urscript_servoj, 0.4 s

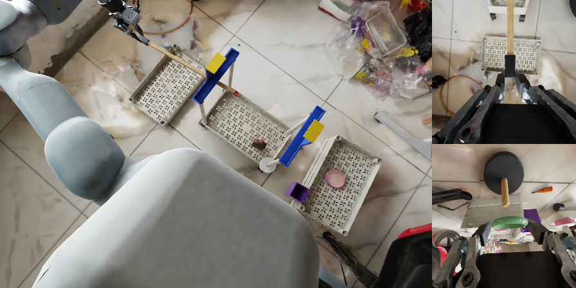R joints -102 12 -27 108 -124 -41 -39, 121 -385 138, 68 -1 -73, 2 100 1, 74. L joints -21 -15 78 -55 -27 -26 76, 411 556 308, 0 -36 -93, -100 1 0, 20. Camera 91 18 1181, 14 8 -99, 52 -85 0
servoj([-1.7859, 0.2030, -0.4785, 1.8928, -2.1656, -0.7216, -0.6799]) # right
rq_move(68) # right
servoj([-0.3660, -0.2657, 1.3562, -0.9656, -0.4628, -0.4597, 1.3320]) # left
rq_move(205) # left

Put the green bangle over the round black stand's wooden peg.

servoj([-1.8832, 0.2341, -0.3841, 1.8576, -2.2037, -0.7248, -0.6693]) # right
rq_move(158) # right
rq_move(223) # left
